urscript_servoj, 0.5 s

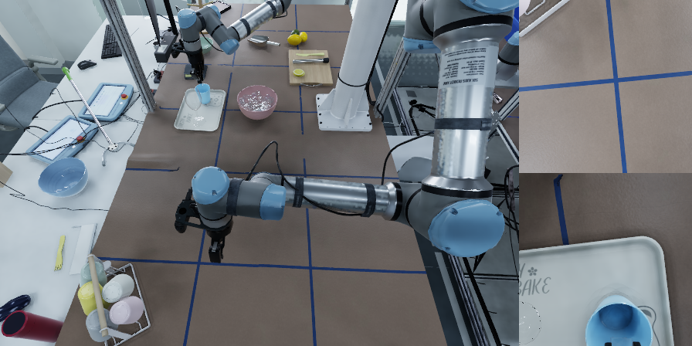R joints 49 -20 44 -81 121 60, 717 -70 138, 0 0 -100, -17 -99 0, 22. L joints -89 -89 -95 -92 -136 0, 494 806 232, 3 1 -100, -8 -100 -1, 88. Camera 366 1113 1017, 3 -58 -82, -100 -4 -1
servoj([0.8561, -0.3485, 0.7650, -1.4056, 2.1158, 1.0498]) # right
rq_move(192) # right
servoj([-1.5490, -1.5465, -1.6587, -1.6096, -2.3653, -0.0002]) # left
rq_move(0) # left

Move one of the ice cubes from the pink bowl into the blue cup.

servoj([0.8343, -0.3497, 0.7202, -1.3492, 2.1033, 1.0713]) # right
rq_move(255) # right
